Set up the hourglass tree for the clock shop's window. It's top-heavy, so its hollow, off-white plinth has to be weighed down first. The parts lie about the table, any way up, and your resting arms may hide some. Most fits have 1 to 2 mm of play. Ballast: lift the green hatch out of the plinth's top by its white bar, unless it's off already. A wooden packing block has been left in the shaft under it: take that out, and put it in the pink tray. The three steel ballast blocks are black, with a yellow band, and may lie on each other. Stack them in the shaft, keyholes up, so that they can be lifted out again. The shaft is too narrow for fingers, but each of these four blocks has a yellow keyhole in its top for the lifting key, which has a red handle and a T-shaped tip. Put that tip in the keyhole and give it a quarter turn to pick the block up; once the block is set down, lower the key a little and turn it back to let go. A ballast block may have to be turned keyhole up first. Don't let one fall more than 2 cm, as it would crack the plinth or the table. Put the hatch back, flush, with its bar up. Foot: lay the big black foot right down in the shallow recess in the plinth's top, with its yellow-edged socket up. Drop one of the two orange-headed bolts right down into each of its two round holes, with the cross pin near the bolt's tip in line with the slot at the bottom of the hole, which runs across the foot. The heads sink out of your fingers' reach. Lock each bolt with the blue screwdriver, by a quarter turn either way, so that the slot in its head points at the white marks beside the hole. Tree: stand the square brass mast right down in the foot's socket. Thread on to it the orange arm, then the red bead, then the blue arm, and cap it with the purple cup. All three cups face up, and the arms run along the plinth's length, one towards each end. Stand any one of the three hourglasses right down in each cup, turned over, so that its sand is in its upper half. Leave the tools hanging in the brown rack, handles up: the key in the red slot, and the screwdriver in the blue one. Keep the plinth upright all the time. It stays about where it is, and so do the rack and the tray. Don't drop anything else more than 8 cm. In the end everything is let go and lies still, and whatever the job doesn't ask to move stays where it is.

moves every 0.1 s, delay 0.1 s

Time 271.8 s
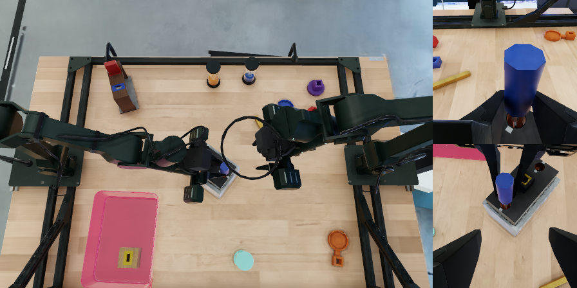C572 R528671297440580494489499599054 L509691293586551496495499400022

L500499499501519499490
L500500500501518500490
L500499500501518500490
L500499499501518500490
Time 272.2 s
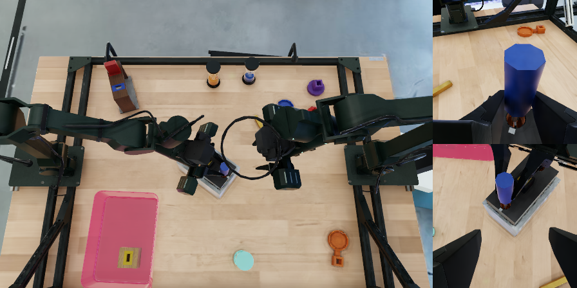C572 R528671297440580494489499599054 L509691294581551471467499406022

L500500499501518500490
L500499499501519500490
L500500499501519500490
L500500500501518500490
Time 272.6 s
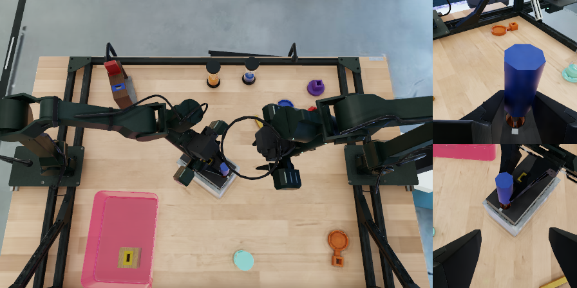C572 R528671297440580494489499599054 L509691294571551452444499417022

L500499500500511500490
L500499500500504500490
L500498499500499500490
L500496500500498500490
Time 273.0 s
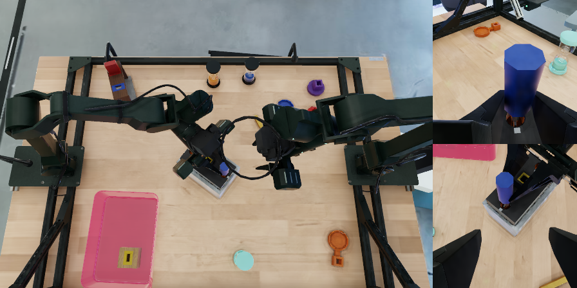C572 R528671297440580494489499599054 L508691294564551443434499425022

L500495500499497500490
L500494500500497499490
L500492500
L500489500
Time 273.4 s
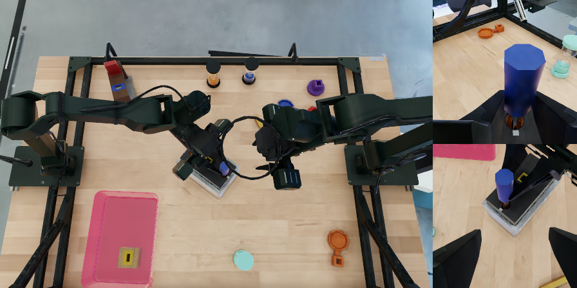C572 R528671297440580494489499599054 L508689294566551445437499422022

L500486499
L500486500
L501491500
L501496500
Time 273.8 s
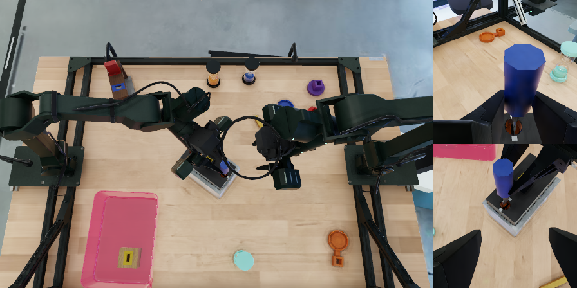C572 R528671297440580494489499599054 L508684294567551445437499422022

hold
hold
L499499506500498500490
L494499524500495501490
L487499549500490501490
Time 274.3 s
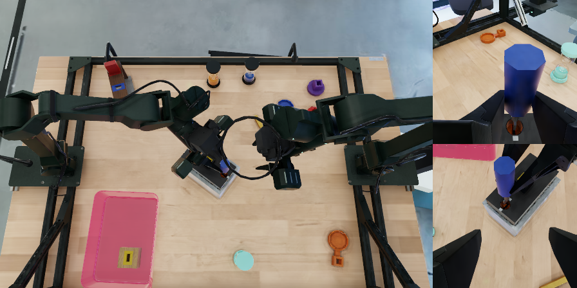C572 R528671297440580494489499599054 L508684295567551446438499421022

L478500569501486502490
L467500581501482502490
L457500585500480502490
L448500584500479502490
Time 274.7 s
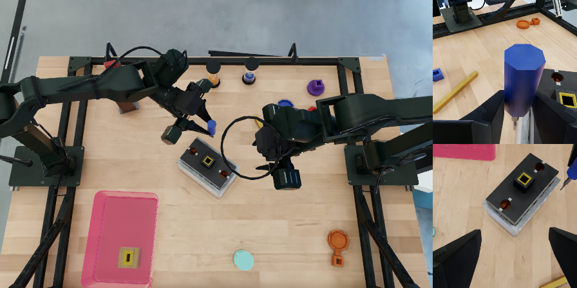C572 R528671297440580494489499599054 L498683323576553462457498410022

L442500577500478501490
L439500566500479501490
L441501552499481501490
L448501539499484501490
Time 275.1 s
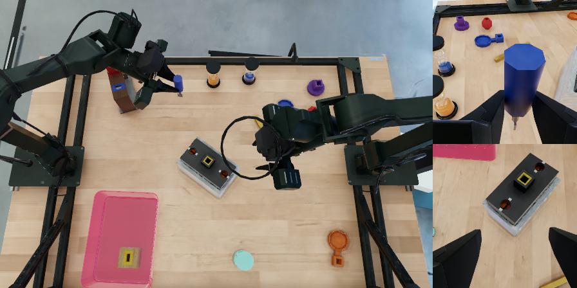C572 R528671297440580494489499599054 L474683352583554486485497401022

L460501527499488500490
L476500515500492500490
L491500505
hold
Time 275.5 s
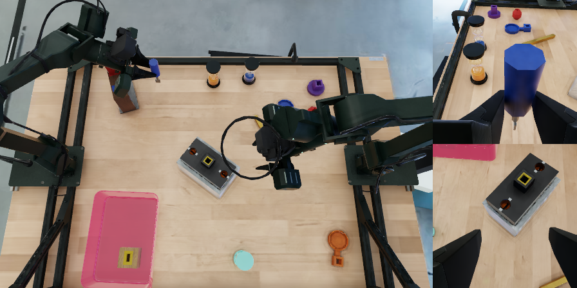C572 R528671297440580494489499599054 L461683361584554498500496400022

hold
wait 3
L491500502500498499490
L471502505500493499490
L448505505501487499490
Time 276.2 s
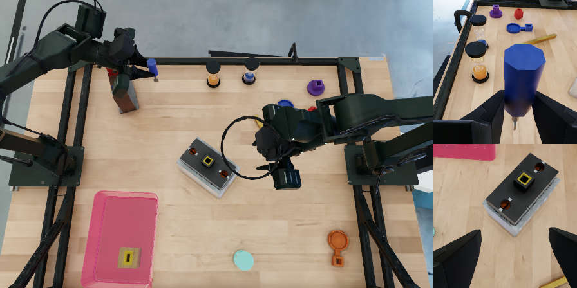C572 R528671297440580494489499599054 L458683361584554500503496400022

L435508502502483498490
L437510496502483498490
L449512493502485498490
L469508494502490498490
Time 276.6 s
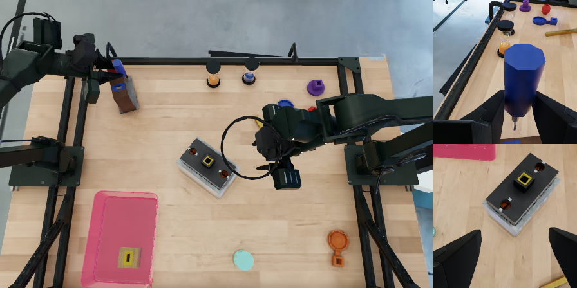C572 R528671297440580494489499599054 L434685361583551520525498403022

L487504497501495499490
L498501498
hold
hold
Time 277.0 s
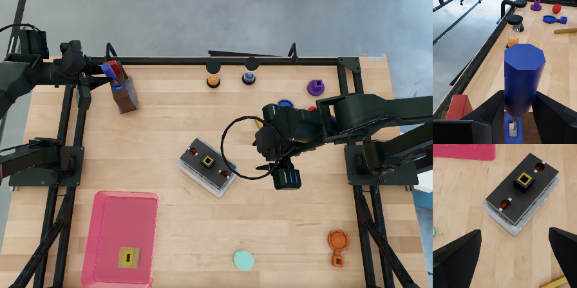C572 R528671297440580494489499599054 L429687360583550526531500405022

hold
hold
L499503501
L500505501
L500506500
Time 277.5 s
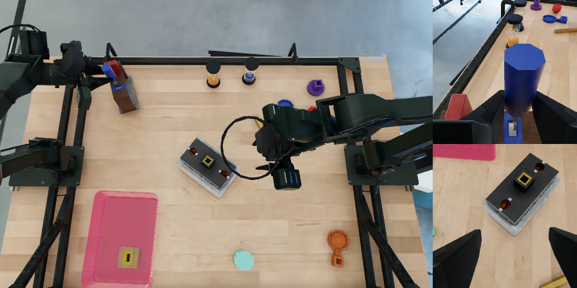C572 R528671297440580494489499599054 L429687360583550526531500405022

L500506500
L500505500
L500503500
L500503500
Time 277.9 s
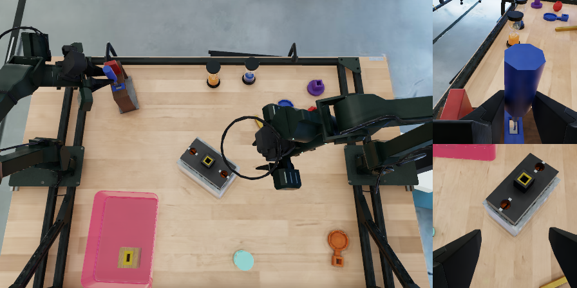C572 R528671297440580494489499599054 L429689360583550527531500405022

L500504500
L500504500
L500503501
L500503501
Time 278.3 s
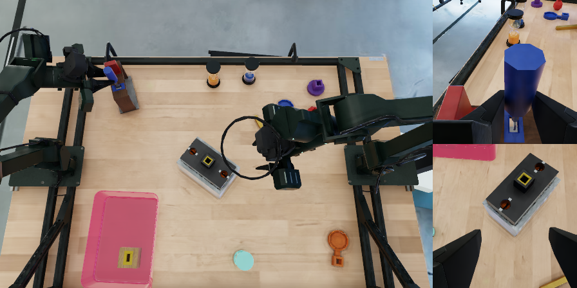C572 R528671297440580494489499599054 L429691360583550527531500405022

L500503500
L500507500
L500509500
L500507500
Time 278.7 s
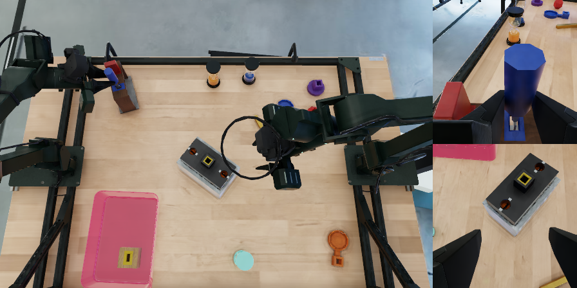C572 R528671297440580494489499599054 L429692360583550527531500405022

L500506500
L500507500
L500507500
L500504500
